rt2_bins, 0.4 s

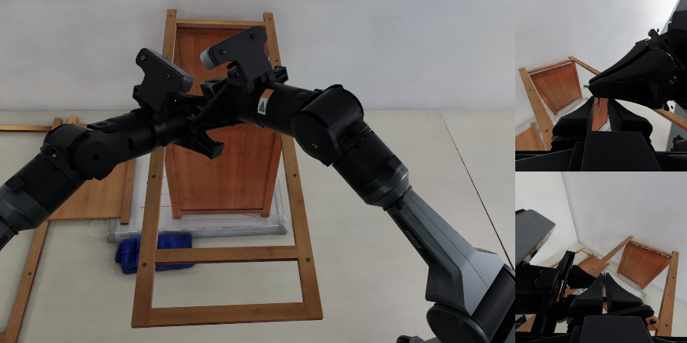R 335 8 447, 70 57 -44, 64 -77 1, 3. L 330 10 413, 66 -66 -35, -71 -71 -1, 22. Camera -122 1 860, 59 -10 -80, -6 -99 8

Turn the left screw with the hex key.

0 128 128 128 129 128 128 255 128 128 128 128 128 128 200
